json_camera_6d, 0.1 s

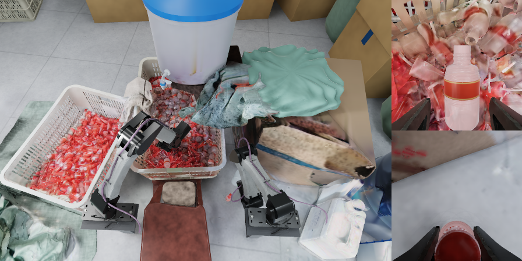R 332 331 1277, 44 -8 90, 76 57 -32, 29. L -168 45 1198, -39 -4 92, 47 -87 16, 52. Camera 1324, 2 -50 -86
{"right": {"position": [0.332, 0.331, 1.277], "rotation": [0.484, -0.820, -0.305, 0.758, 0.567, -0.321], "gripper": 0.029}, "left": {"position": [-0.168, 0.045, 1.198], "rotation": [-0.793, -0.495, -0.355, 0.468, -0.868, 0.164], "gripper": 0.052}}

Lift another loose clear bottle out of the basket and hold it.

{"right": {"position": [0.332, 0.334, 1.284], "rotation": [0.497, -0.824, -0.272, 0.759, 0.564, -0.326], "gripper": 0.000}, "left": {"position": [-0.165, 0.049, 1.207], "rotation": [-0.805, -0.494, -0.328, 0.468, -0.869, 0.159], "gripper": 0.052}}
